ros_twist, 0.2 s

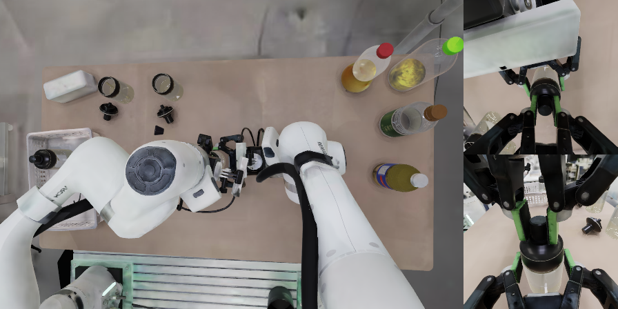R 438 -38 72, -3 97 -24, 100 3 1, 63. L 438 -44 134, 1 -1 -100, -97 23 -1, 22. Camera 449 -206 852, 1 14 -99, 0 -99 -14

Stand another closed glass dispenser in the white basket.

right_twist: {linear: {x: 0.000, y: 0.000, z: 0.000}, angular: {x: 0.00, y: 0.00, z: 0.00}}
right_gripper: {position: 0.022}
left_twist: {linear: {x: 0.000, y: 0.001, z: 0.002}, angular: {x: 0.00, y: 0.00, z: 0.00}}
left_gripper: {position: 0.000}
